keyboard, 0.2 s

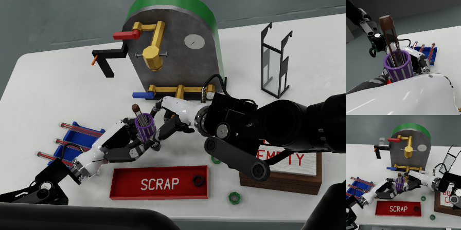R -180 578 364, -94 31 -10, -4 20 98, 52, tips -42 116 190, -42 184 204, -49 122 152, -69 128 142, -89 134 133. L -181 600 363, 97 -23 -6, 6 1 100, 14, tips 37 103 197, 40 153 209, 44 111 154, 66 116 149, 87 119 142. Camera 714, -18 81 56, 98 22 0

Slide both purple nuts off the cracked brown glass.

R> s1 z2 L> x14
